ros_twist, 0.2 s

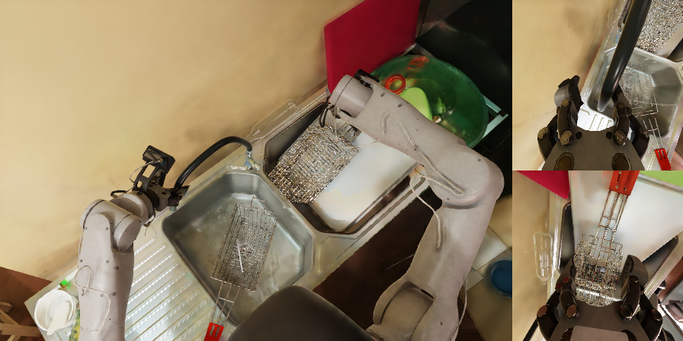R 461 -578 318, 15 -33 -93, -96 -29 -6, 85. L 589 -58 381, 28 -67 -68, -92 -39 0, 55. Camera 169 12 1305, 31 -25 -91, -63 -78 0

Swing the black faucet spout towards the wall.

right_twist: {linear: {x: -0.006, y: -0.072, z: -0.060}, angular: {x: -0.18, y: -0.12, z: -0.44}}
right_gripper: {position: 0.085}
left_twist: {linear: {x: -0.045, y: 0.050, z: 0.061}, angular: {x: -0.02, y: -0.02, z: -0.07}}
left_gripper: {position: 0.054}
